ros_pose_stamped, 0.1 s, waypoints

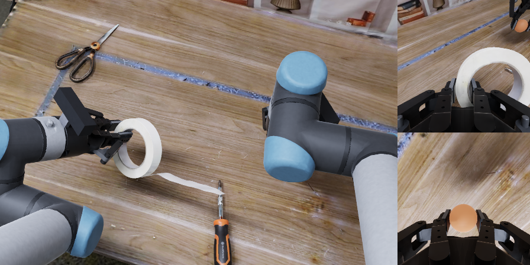R 583 -62 113, -1 0 -100, -77 -64 1, 38. L 507 248 169, 59 -46 -66, -62 -79 0, 21. Camera 121 -35 1043, 44 13 -89, 29 -96 0
right_pose: {position: {x: 0.5825, y: -0.0619, z: 0.1125}, orientation: {x: 0.907, y: -0.422, z: -0.002, w: 0.003}}
right_gripper: {position: 0.0379}
left_pose: {position: {x: 0.5067, y: 0.2477, z: 0.1690}, orientation: {x: 0.862, y: -0.297, z: 0.388, w: 0.135}}
left_gripper: {position: 0.0206}

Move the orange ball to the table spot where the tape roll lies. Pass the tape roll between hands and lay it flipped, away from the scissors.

right_pose: {position: {x: 0.5759, y: -0.0293, z: 0.1477}, orientation: {x: 0.906, y: -0.423, z: -0.002, w: 0.002}}
right_gripper: {position: 0.0380}
left_pose: {position: {x: 0.4809, y: 0.2741, z: 0.2156}, orientation: {x: 0.786, y: -0.272, z: 0.524, w: 0.181}}
left_gripper: {position: 0.0000}
